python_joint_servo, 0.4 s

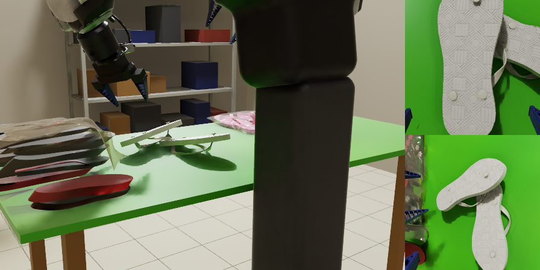R joints -40 -42 -6 -118 -73 108 -41, 393 -169 344, 34 45 -83, 0 -88 -48, 103. L joints -52 42 -37 -73 82 71 125, 455 104 155, 8 -53 -84, -88 -43 19, 102. Camera -648 695 347, 77 -59 -23, -61 -79 0
right.servo_j([-0.700, -0.732, -0.109, -2.066, -1.271, 1.886, -0.723])
right.gripper.move(0.103)
left.servo_j([-0.912, 0.741, -0.639, -1.266, 1.426, 1.244, 2.187])
left.gripper.move(0.102)

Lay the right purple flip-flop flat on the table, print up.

left.servo_j([-0.906, 0.725, -0.647, -1.242, 1.416, 1.221, 2.236])
left.gripper.move(0.103)
